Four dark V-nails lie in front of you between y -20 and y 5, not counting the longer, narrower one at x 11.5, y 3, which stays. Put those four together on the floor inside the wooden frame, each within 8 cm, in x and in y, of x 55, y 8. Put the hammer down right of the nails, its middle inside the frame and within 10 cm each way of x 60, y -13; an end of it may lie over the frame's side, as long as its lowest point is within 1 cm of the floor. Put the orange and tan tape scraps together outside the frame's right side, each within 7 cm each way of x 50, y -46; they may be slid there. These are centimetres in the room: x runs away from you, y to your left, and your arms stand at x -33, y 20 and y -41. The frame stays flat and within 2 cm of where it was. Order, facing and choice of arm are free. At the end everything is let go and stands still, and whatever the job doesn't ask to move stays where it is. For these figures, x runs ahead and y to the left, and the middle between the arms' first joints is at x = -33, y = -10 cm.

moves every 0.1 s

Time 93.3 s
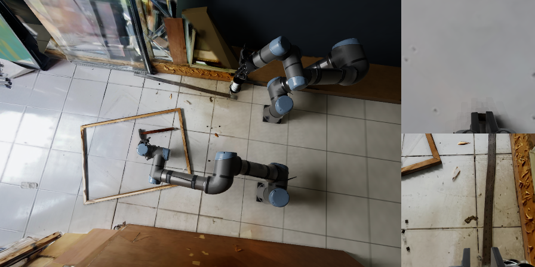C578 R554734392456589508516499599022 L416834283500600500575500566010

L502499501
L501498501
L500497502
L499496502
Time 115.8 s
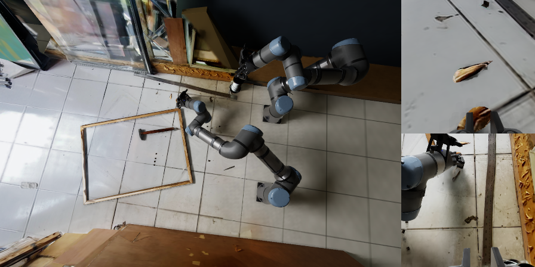C578 R554734392456589508516499599022 L454834393442569543560500580019

L481502515
L481502515
L485501511
L494498505
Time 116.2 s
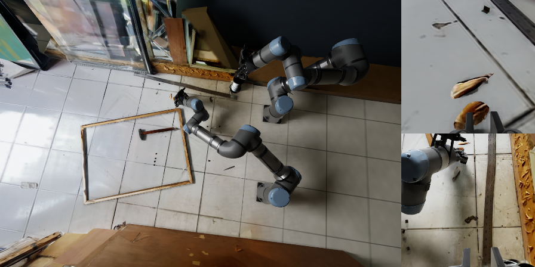C578 R554734392456589508516499599022 L450835397442569543560500580019

L502494498
L509491493
L513488490
L515485488
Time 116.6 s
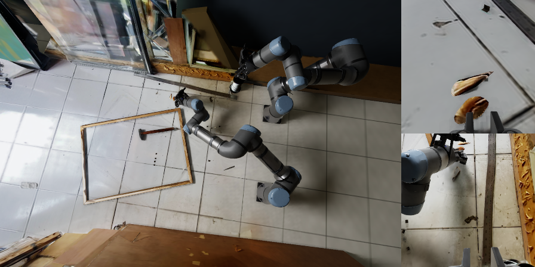C578 R554734392456589508516499599022 L451835396443570543560500580019

L516483488
L516483488
L516483488
L512486492
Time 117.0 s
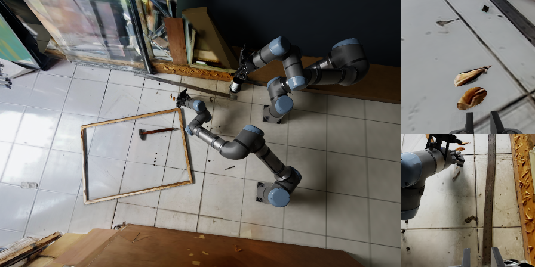C578 R554734392456589508516499599022 L455831393443570543560500580019

L508489495
L505492497
L502494499
L501495500
